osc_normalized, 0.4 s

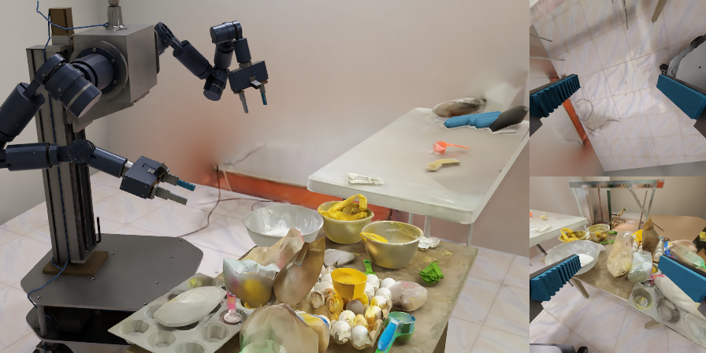R 382 -424 252, 93 1 -36, 2 -100 0, 92. L 460 434 289, 23 2 -97, -65 -74 -17, 92. Base. Head 0 41. Camera 765 -1933 863, -11 93 -34, 99 11 0

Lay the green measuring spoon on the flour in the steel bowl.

[0.000, 0.000, 0.000, 0.000, 0.000, 0.000, -0.97, 0.000, 0.000, 0.000, 0.000, 0.000, 0.000, -0.99, 0.120, -0.038, 0.062, 0.000, 0.000]
